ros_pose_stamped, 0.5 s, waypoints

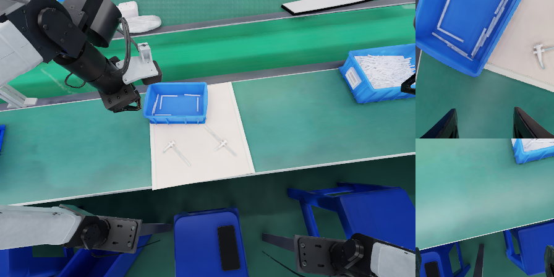R 281 -353 300, 45 1 -89, -1 -100 -1, 98. L 313 224 183, 24 -5 -97, -82 -54 -17, 45. Camera 49 -4 556, 41 8 -91, 9 -100 -5
right_pose: {position: {x: 0.2806, y: -0.3530, z: 0.3002}, orientation: {x: -0.973, y: 0.005, z: -0.231, w: 0.006}}
right_gripper: {position: 0.0982}
left_pose: {position: {x: 0.3129, y: 0.2239, z: 0.1827}, orientation: {x: -0.869, y: 0.479, z: -0.117, w: 0.035}}
left_gripper: {position: 0.0454}

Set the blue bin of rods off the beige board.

left_pose: {position: {x: 0.3283, y: 0.1825, z: 0.1399}, orientation: {x: -0.753, y: 0.654, z: -0.053, w: 0.054}}
left_gripper: {position: 0.0447}
